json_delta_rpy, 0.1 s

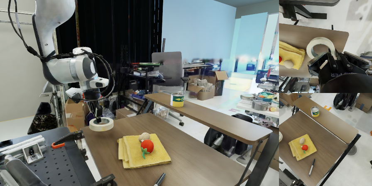R 466 318 65, 13 0 -99, -9 100 -1, 21. Camera 255 -410 391, 52 82 -25, 85 -53 0

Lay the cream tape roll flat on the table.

{"arm": {"position": {"x": -0.2, "y": -0.1, "z": -5.0}, "rotation": {"roll": -0.1, "pitch": -0.1, "yaw": 0.2}, "grip": 0.00}}
